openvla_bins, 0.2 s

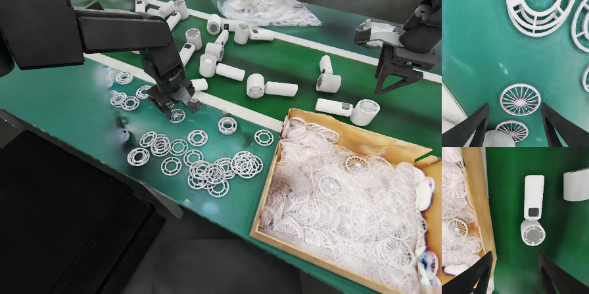R 360 -146 442, 1 50 86, 39 -80 46, 54. L -129 -109 575, 1 49 87, -68 64 -36, 61. Base. Camera 467, 0 -50 -86

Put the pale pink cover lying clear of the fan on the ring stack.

128 128 128 128 128 128 140 127 133 131 126 127 129 161 128 128 128
